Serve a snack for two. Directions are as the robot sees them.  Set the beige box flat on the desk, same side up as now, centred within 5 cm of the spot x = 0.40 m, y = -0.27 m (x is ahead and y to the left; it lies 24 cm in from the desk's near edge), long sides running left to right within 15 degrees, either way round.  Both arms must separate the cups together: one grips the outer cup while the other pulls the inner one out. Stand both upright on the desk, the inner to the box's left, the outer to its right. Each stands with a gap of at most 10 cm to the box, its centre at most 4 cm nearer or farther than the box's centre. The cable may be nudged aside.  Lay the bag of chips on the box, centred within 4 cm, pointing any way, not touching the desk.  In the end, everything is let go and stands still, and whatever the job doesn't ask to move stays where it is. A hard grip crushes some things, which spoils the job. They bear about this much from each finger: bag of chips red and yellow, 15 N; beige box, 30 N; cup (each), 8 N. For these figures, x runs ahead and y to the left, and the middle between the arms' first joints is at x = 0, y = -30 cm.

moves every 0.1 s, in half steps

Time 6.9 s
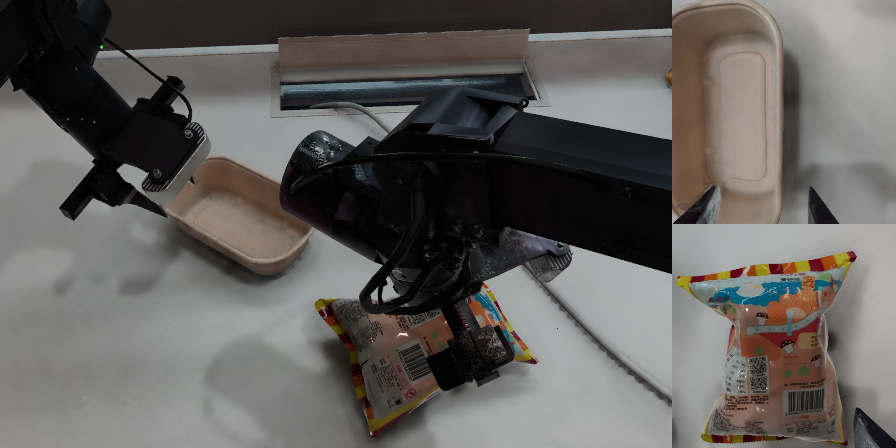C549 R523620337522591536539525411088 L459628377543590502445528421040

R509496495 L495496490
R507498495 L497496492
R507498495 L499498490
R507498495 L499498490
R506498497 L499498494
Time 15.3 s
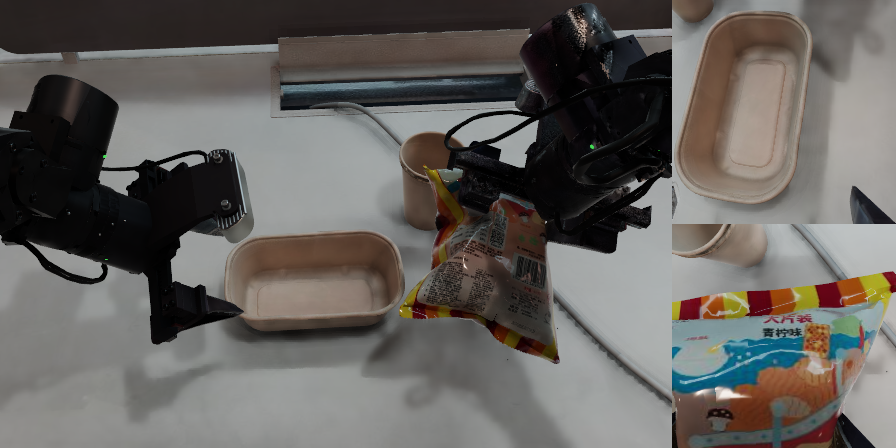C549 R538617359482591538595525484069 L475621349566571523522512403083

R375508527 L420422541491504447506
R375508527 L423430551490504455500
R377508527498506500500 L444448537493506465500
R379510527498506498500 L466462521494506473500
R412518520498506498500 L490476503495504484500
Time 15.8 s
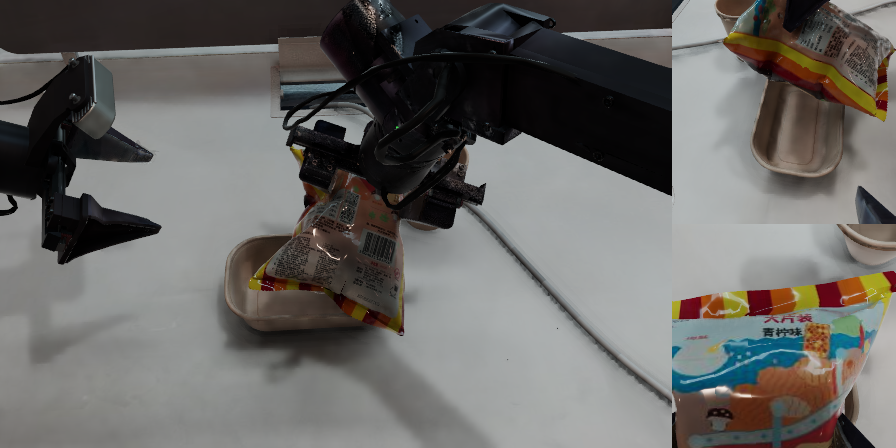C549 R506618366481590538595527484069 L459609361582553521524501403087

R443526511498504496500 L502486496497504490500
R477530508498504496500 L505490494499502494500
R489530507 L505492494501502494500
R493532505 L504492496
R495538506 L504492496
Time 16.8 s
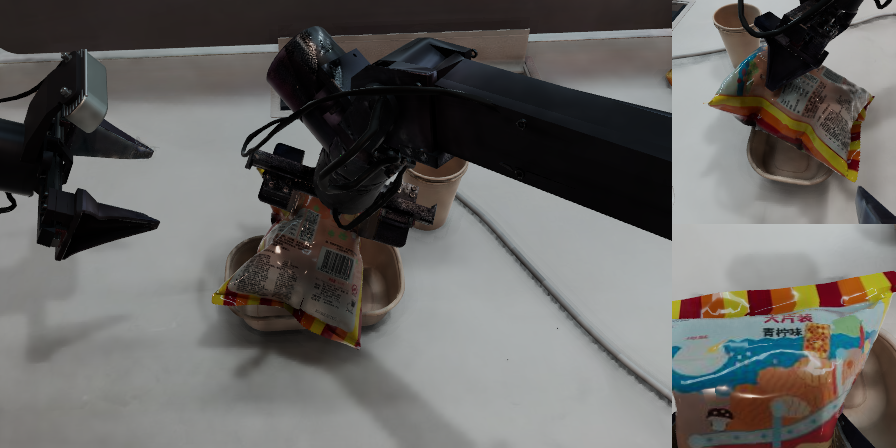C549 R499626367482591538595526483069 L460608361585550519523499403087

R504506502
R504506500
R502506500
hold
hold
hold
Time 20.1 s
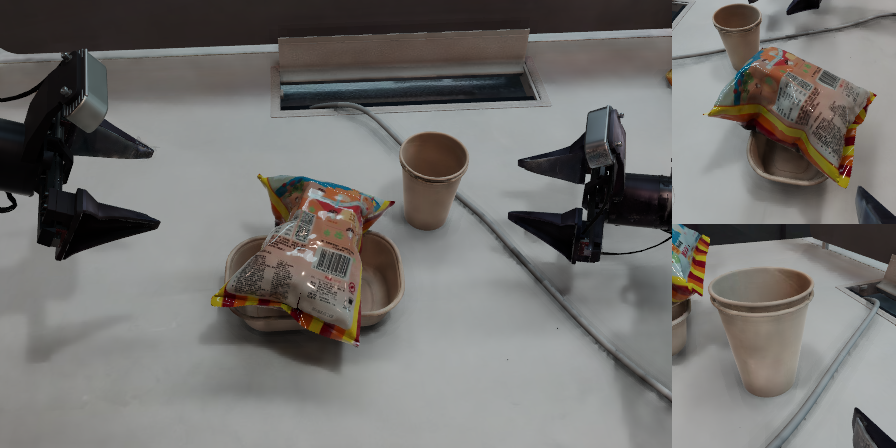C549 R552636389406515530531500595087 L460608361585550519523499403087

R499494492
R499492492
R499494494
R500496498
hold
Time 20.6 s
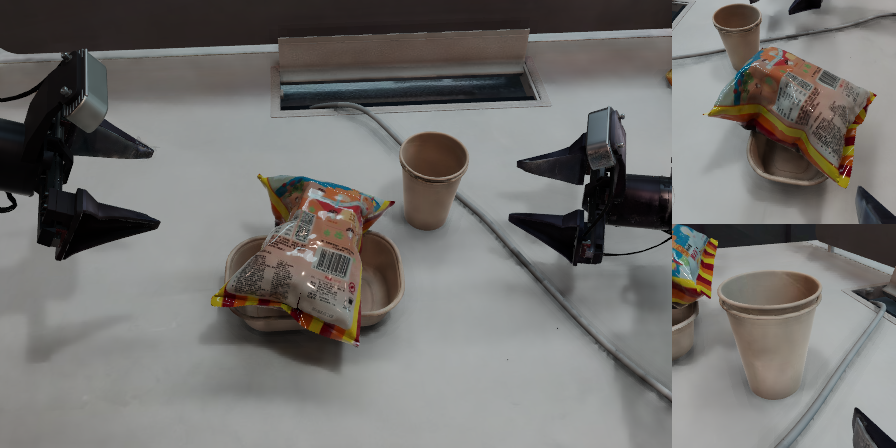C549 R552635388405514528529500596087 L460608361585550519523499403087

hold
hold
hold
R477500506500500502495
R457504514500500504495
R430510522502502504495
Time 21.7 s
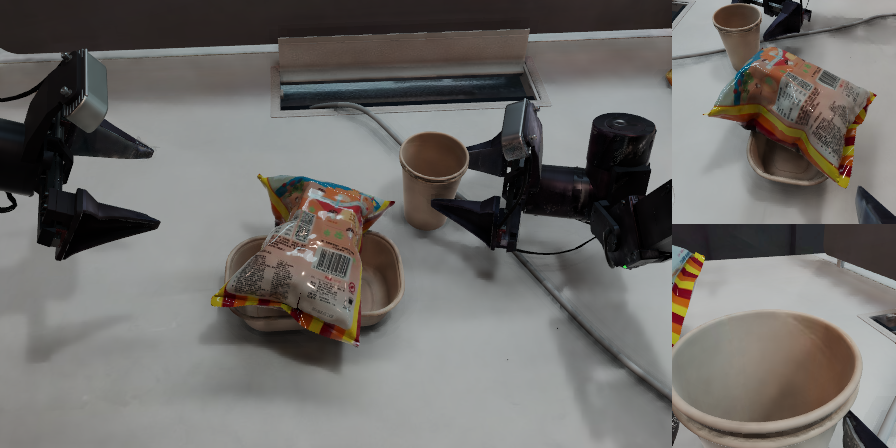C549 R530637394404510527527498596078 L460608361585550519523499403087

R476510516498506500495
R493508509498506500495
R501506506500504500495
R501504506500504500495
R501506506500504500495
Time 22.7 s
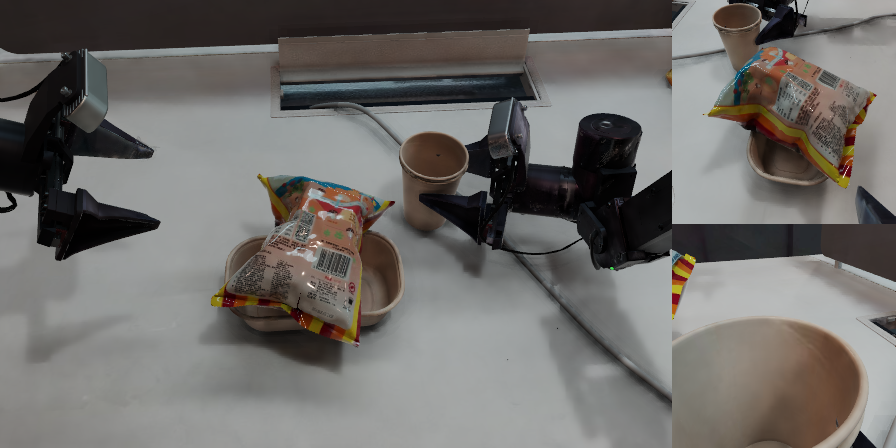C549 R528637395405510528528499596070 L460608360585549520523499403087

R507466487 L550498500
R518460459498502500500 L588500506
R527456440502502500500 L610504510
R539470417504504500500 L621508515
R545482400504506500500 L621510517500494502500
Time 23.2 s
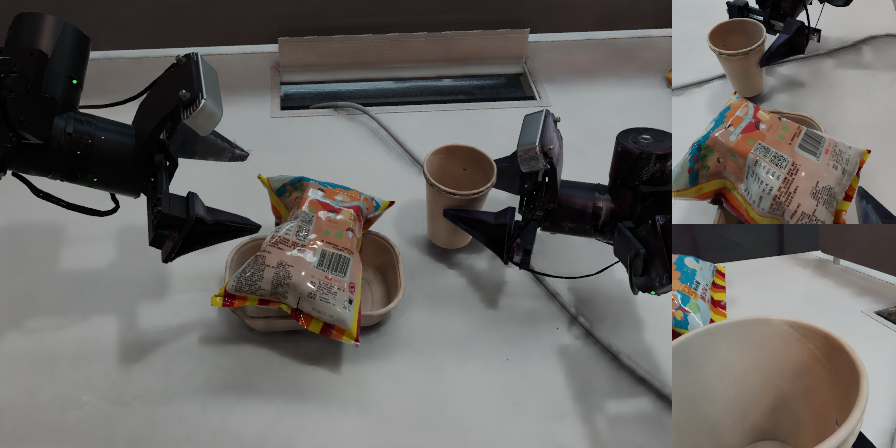C549 R535633382406512533534503594070 L485608359585549516519499402087

R540496407506504501500 L621514519500492502500
R533502425508502501500 L621518521502492500500
R521510448508500501500 L621528521500492502500
R514514461508496501500 L621532521500494502500
R504504478508496501500 L617530520502492500500
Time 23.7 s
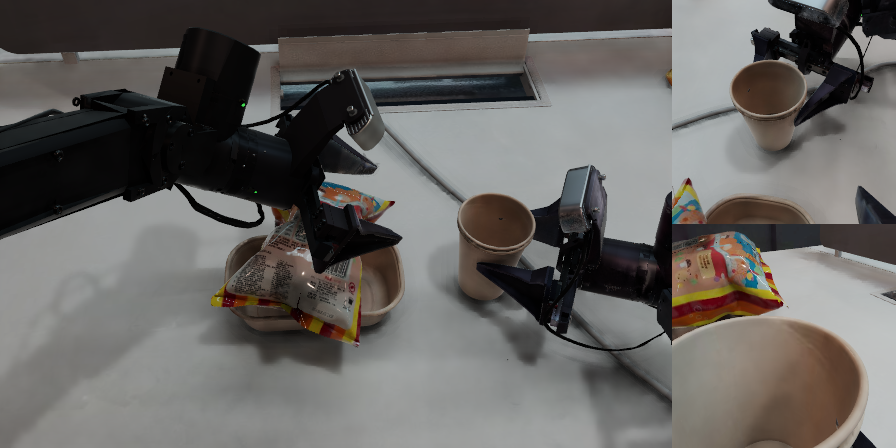C549 R541636368408512537537501593070 L515614360585550516520498402087

R501500488504496502500 L612530522504492500500
R499494494504496502500 L584524522504492500500
R497496494 L559518519504494500500
R497496494 L526508518504494500500
R497496494 L509502517504494500500
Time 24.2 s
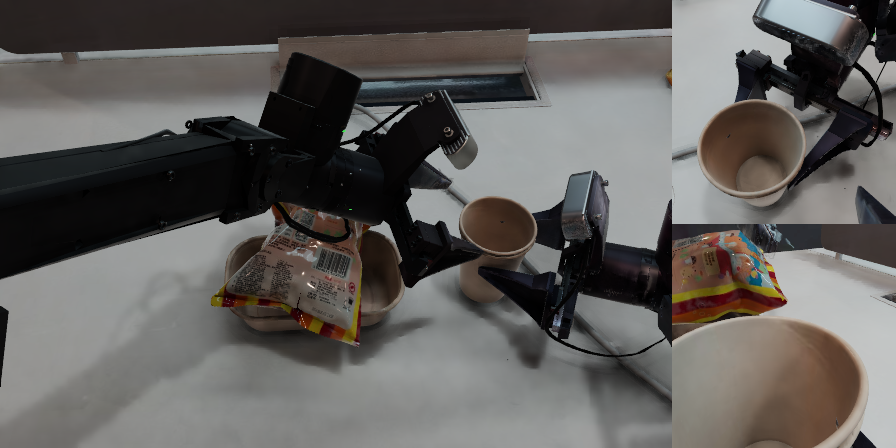C549 R541636368408511537537499593070 L531619361585550516520498402087

R499496494 L501500514504494500500
R498498496 L501500514504494500500
L499500514504496500500
L499500512
L501500510
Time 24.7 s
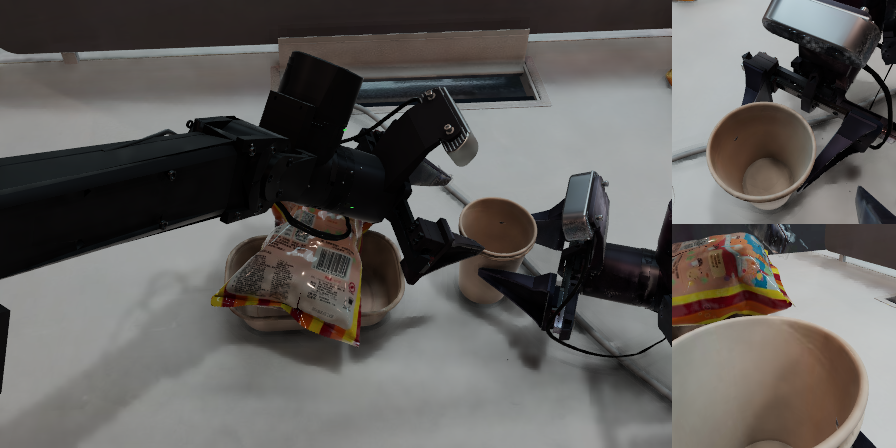C549 R541635367407510536536499593070 L531618362585550518522499402087

L501500506
hold
hold
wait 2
L516508505
L533514511
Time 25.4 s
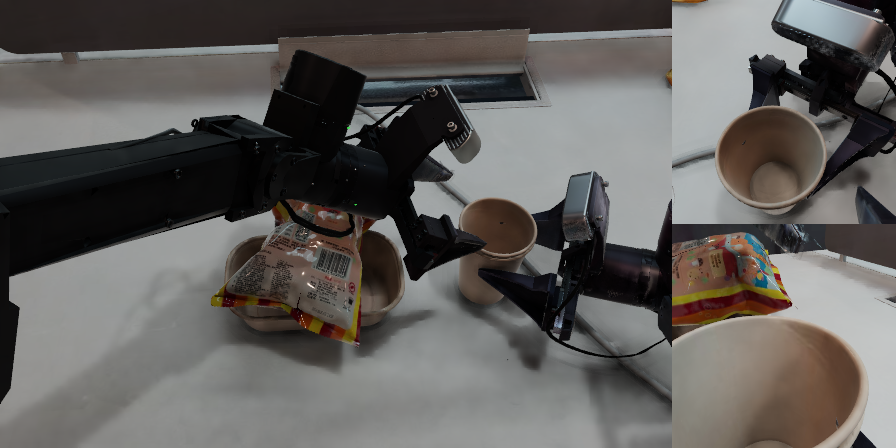C549 R541635367407510536536499593070 L533619364584550519522500403087

L547520512
L555522511
L543520510
L530520507
L518520506
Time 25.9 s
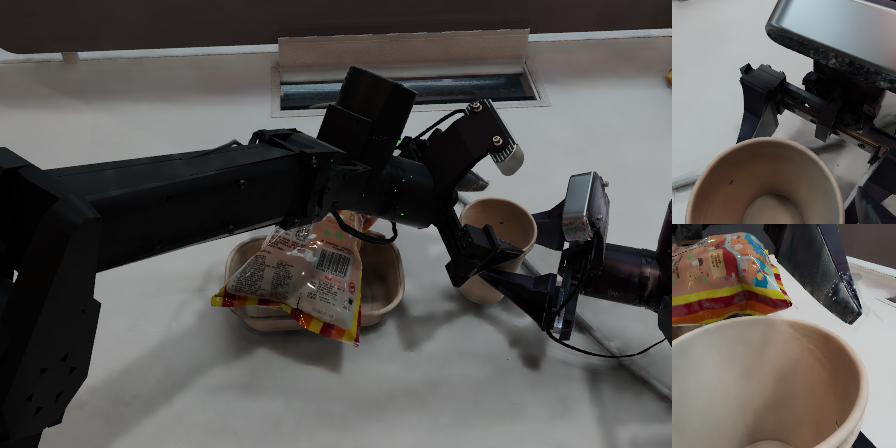C549 R541635367407510536536499593070 L542625366584551519522500402087

L514520505
L510512503500498500495
L506502501500500500495
L502496500500500498495
L500496500500500498495
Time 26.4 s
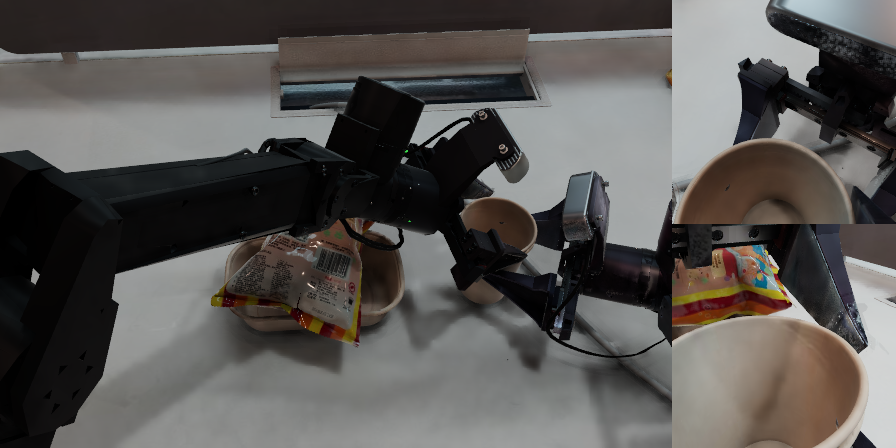C549 R541635367407510536536499593070 L544628366584551519522500403081

L502496500500500498495
L502496500502500500495
L500498502502500500495
L500498502502498500495
L500498502500498500495
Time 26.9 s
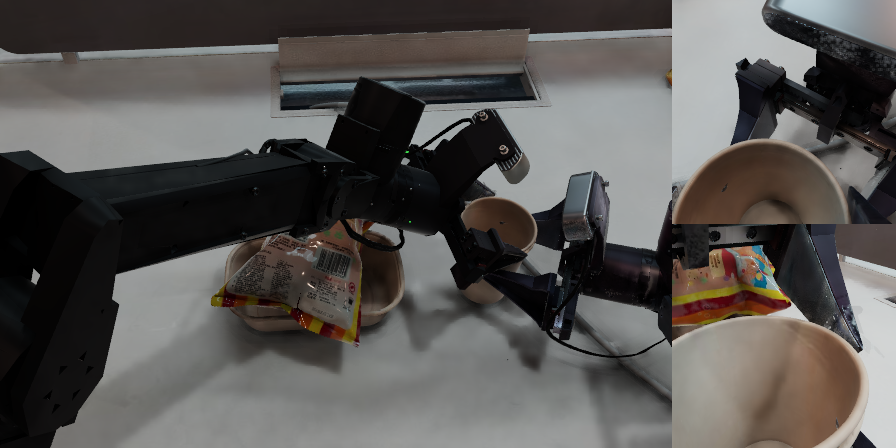C549 R541635367407510536536499593070 L544628366584551519522499403078

L500498502502500500509
hold
hold
hold
L500480502
L500464500
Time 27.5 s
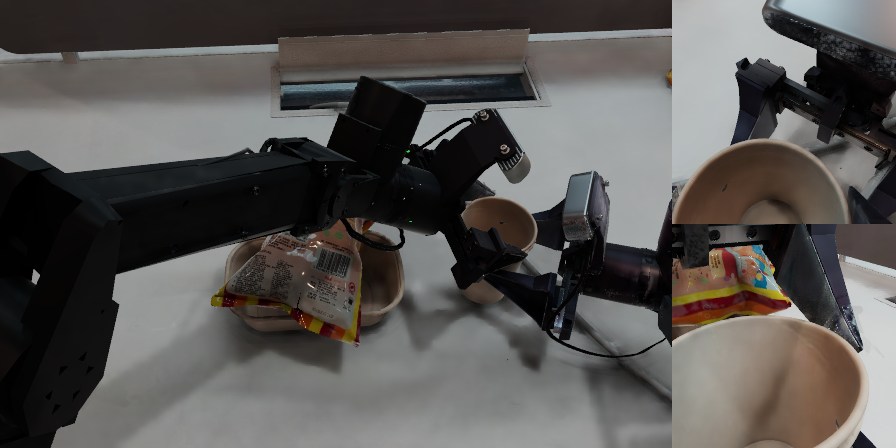C549 R541635367407510536536499593070 L544627366583552519523499403078

L500430500
L500398498
R502506500 L502372498503502492500
R502504502 L499382494
L495432488494502501500
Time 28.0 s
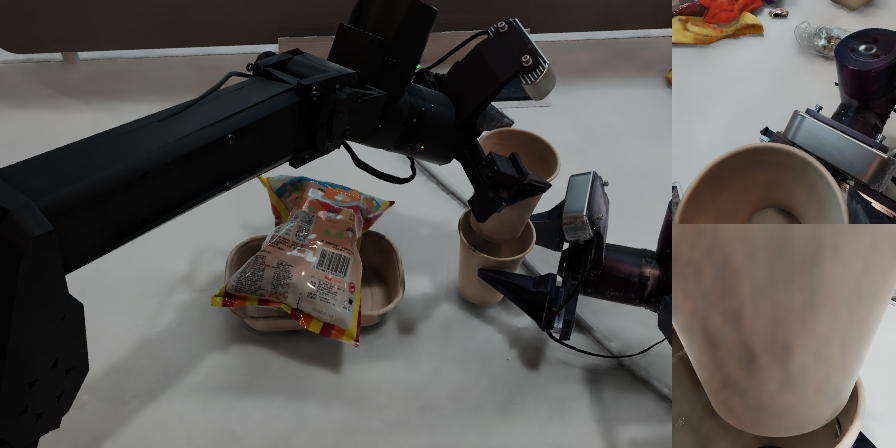C549 R541635367407510535535500594070 L545604368585548522524502403078

L495462486494502503500
L495486488494502503500
L497496490494502501500
L499502490494502501500
L499502492
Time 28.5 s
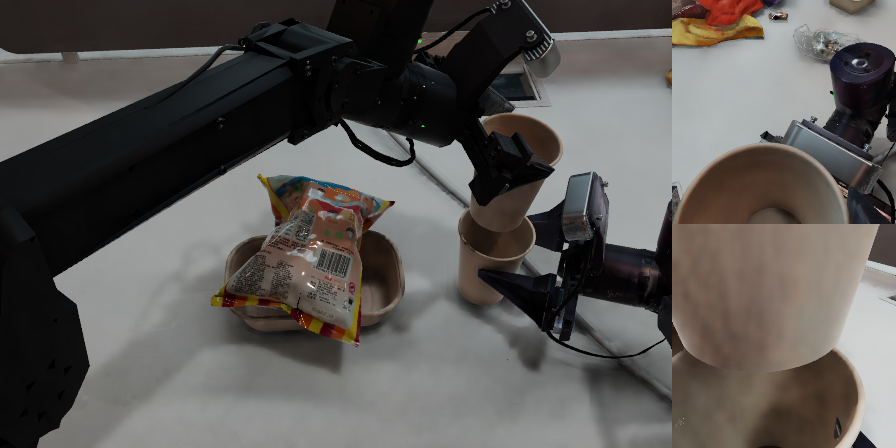C549 R541635367407510535535500593070 L544600368584550521524501403078

L499500492
L499502492
L501500492
L501498494
L500498496
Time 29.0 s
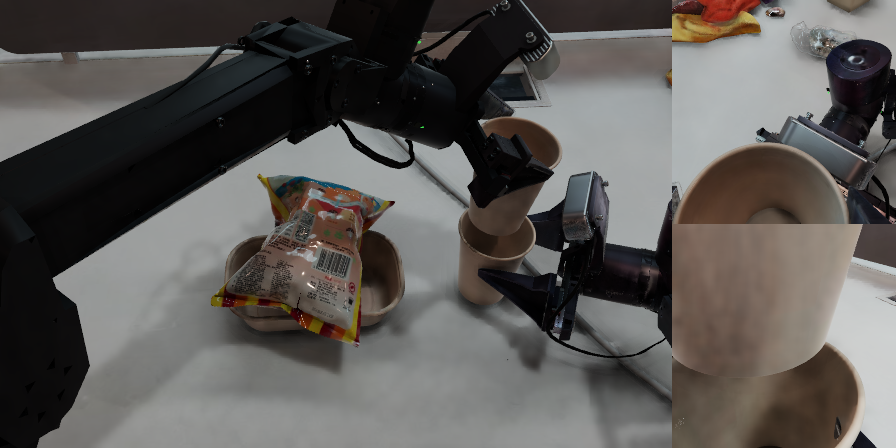C549 R541635367407510535536500593070 L544601367584551520523500403078

hold
hold
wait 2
R500504500 L476486498
R500508500 L454474496
R500512500 L412460494
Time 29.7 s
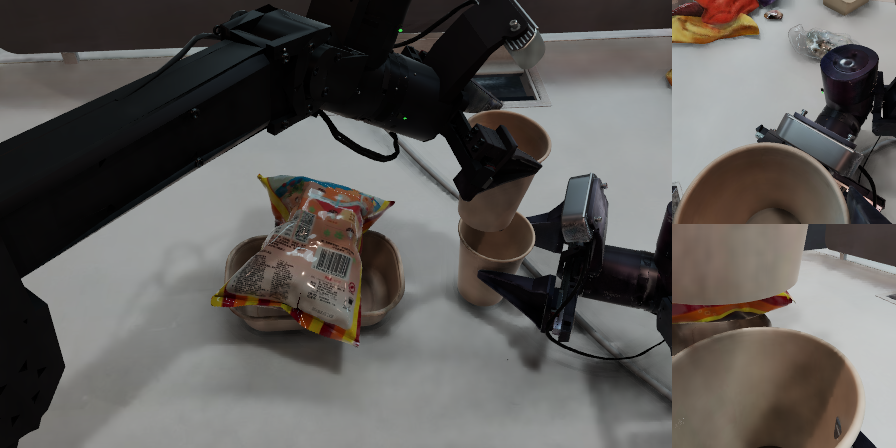C549 R541637367407510536536500593070 L538596366584550520523499403078

R500512500 L384458492
R500508500 L362468490
R500504500 L357480487502504502500
R500504500 L353498485
R500504500 L351510483
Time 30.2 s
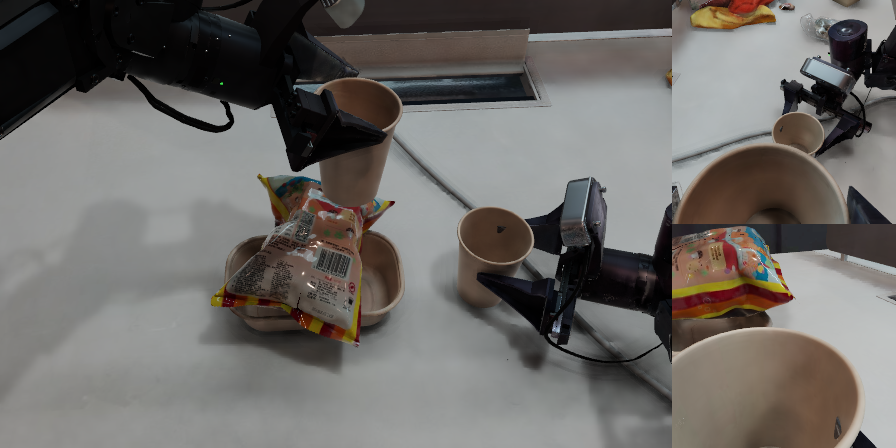C549 R541637367407510535535499594070 L504588365584549521525500403078

R500504500 L351514483498504504500
R500504500 L351512483
R500504500 L363528480498506502500
L373540481500506500500
L393568482500492500500
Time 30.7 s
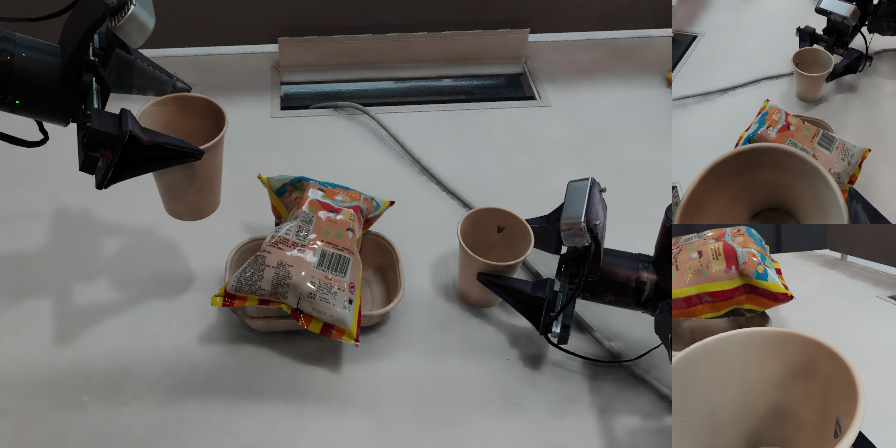C549 R541637367407510535535499594070 L469593362583550523527500404078

L409594488498476498500
L426618497500466498500
L439628507504462500500
L453616512504466502500
L463596513504470502500
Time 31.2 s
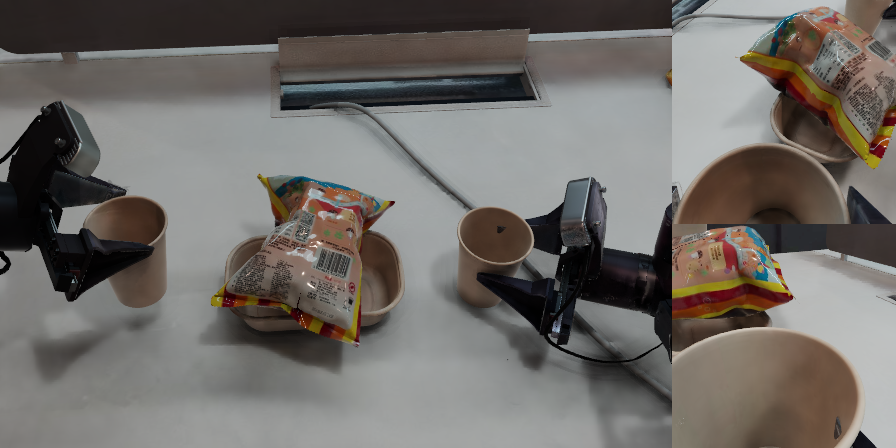C549 R541637367407510535535499594070 L453620360575550542550498413078

L477564512504482500500
L487550509502492500500
L493546505
L496550500
L498534498
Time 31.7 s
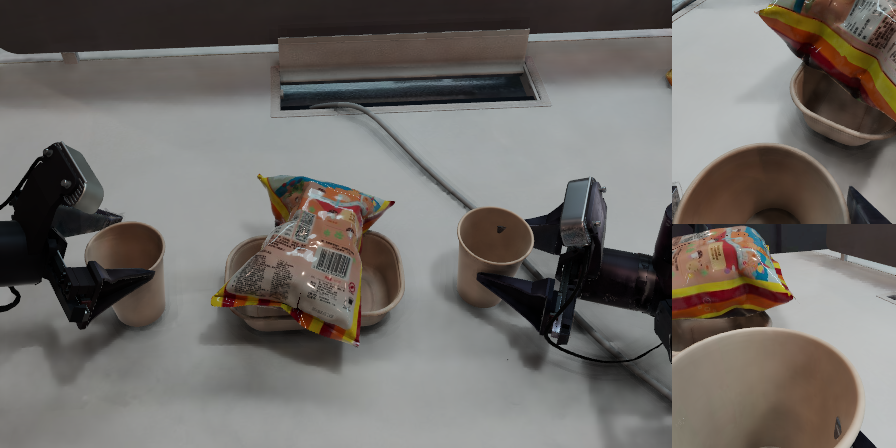C549 R541637367407510535535499594070 L451630361573549547554500416078

L500518498
R500502498498500500519 L500512498498500500514
R500502500498500500519 L500512496498500500509
R500494500504498500511 L500512496496500500506
R500486502508498501500 L500512496
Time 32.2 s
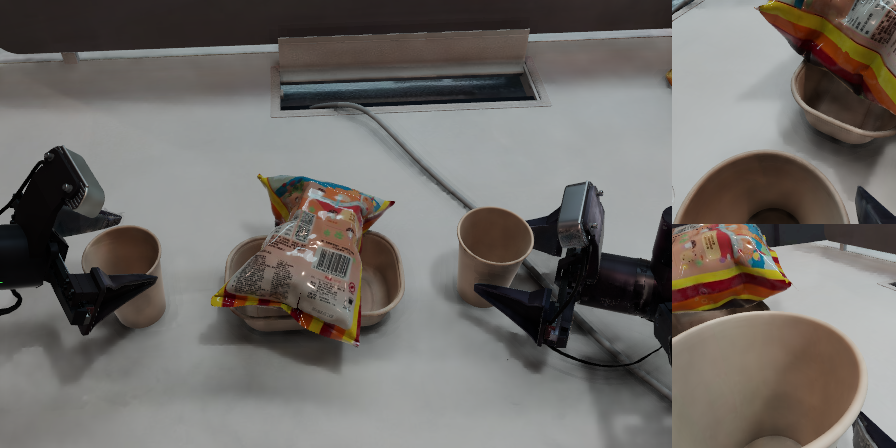C549 R541639367407512536536503593087 L451631361573549548554501416086

R500488502508498501500 L500510496
R500490502506498501500 L500506498
R500494500 L500504498
L500504498
hold
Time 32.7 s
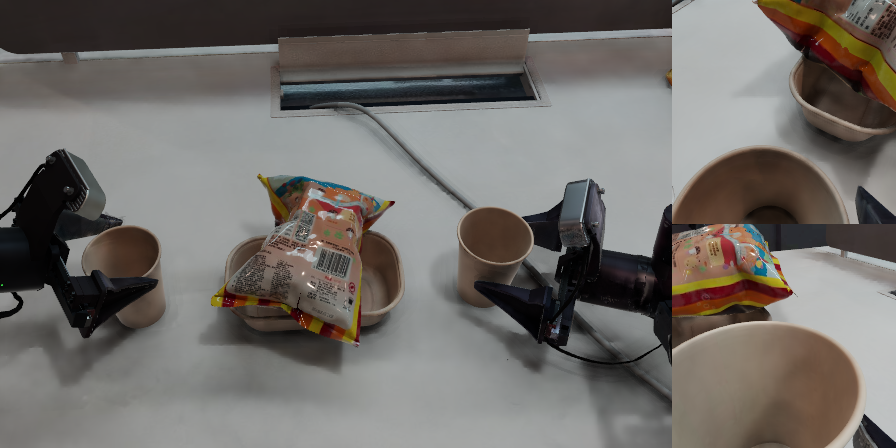C549 R541638367407510535536500593087 L451631361573550547554499416087

hold
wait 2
R519498494 L491484493
R535496487 L481468488
R552492481 L470450481
R556492477 L466440477
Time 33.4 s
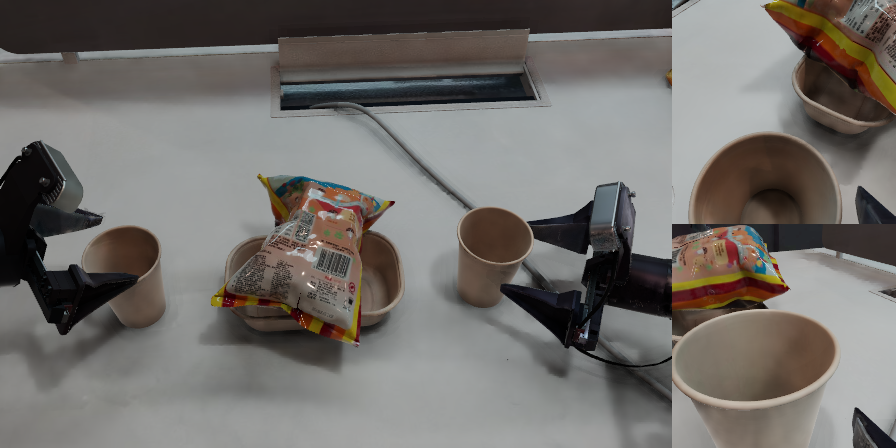C549 R549637365407510536536499593087 L446626358572551547556499417087

R558482475 L457438466
R561472473 L452436458
R550474476 L461446462
R536482479 L475460470
R515494485 L491476483
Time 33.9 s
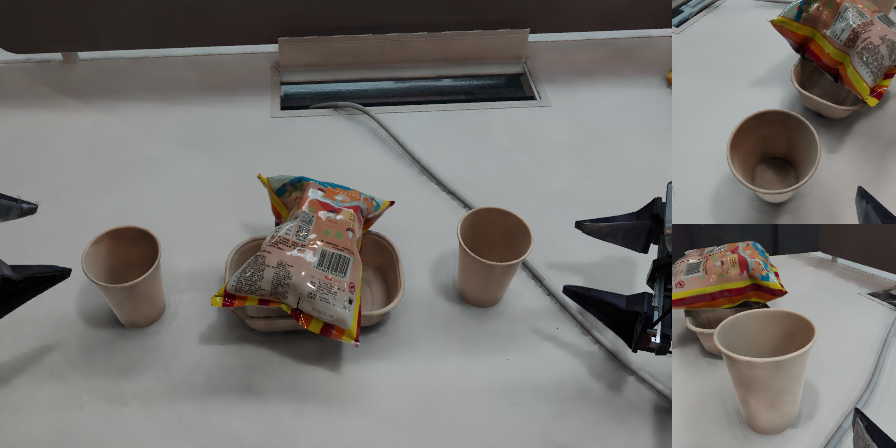C549 R561631360407510536536499593087 L436616352572551547556498417087

R505498492 L501486492
L504488498
L504488500
L504490500
L504490500
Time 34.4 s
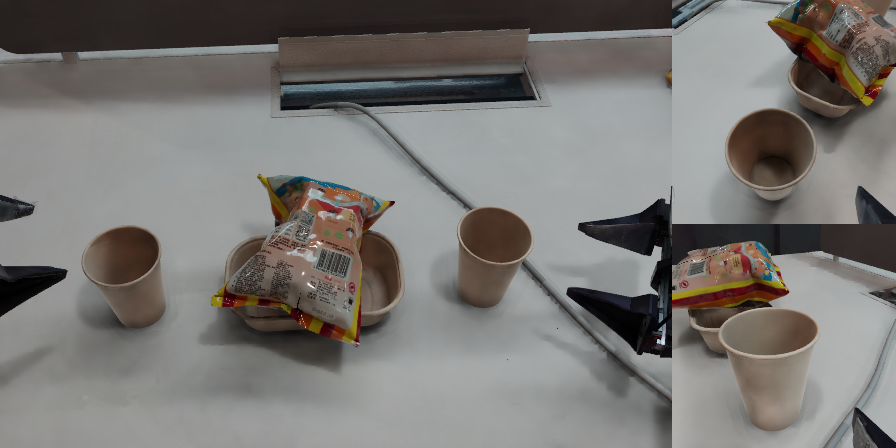C549 R561631360407510536536500593087 L436615351573550547555498417087

L502492500
L502494500
hold
hold
hold
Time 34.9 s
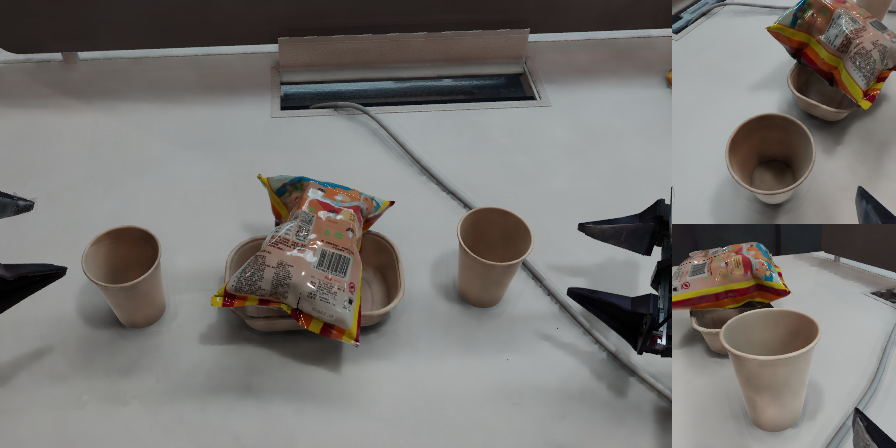C549 R561631360407510535536500593087 L436614351573550547555499416087

hold
hold
hold
hold
hold
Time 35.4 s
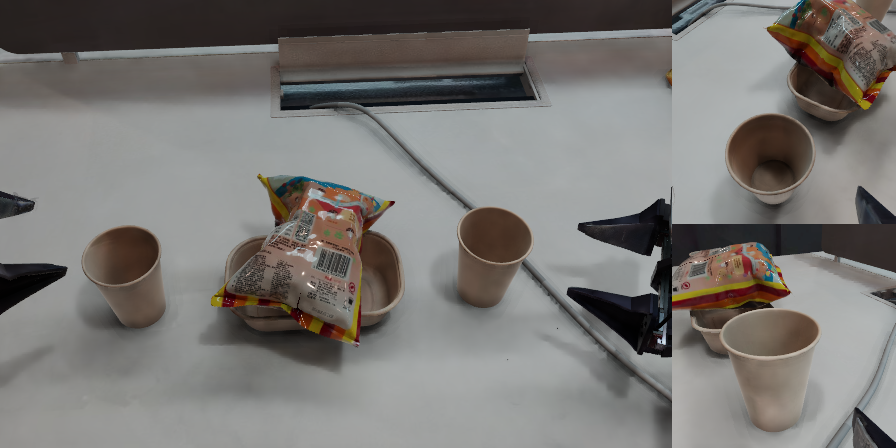C549 R561631360407510535536500593087 L437614351573550547555499416087

hold
hold
hold
hold
hold
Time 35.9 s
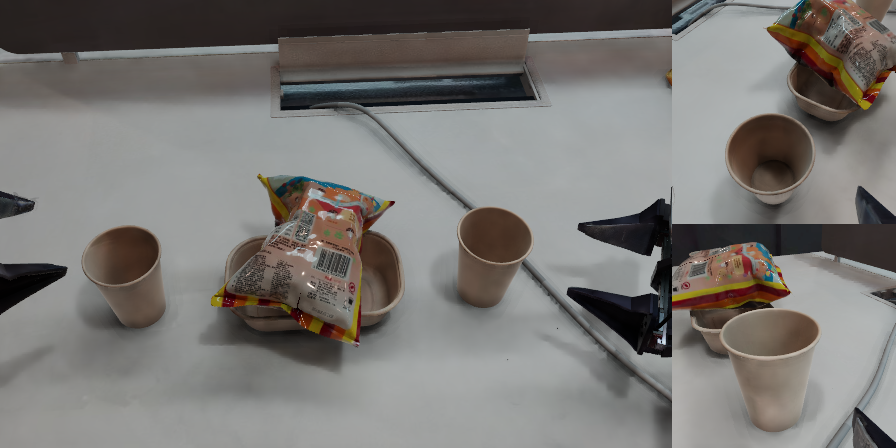C549 R561631360407510535536500593087 L437614351573549547555499416087

done
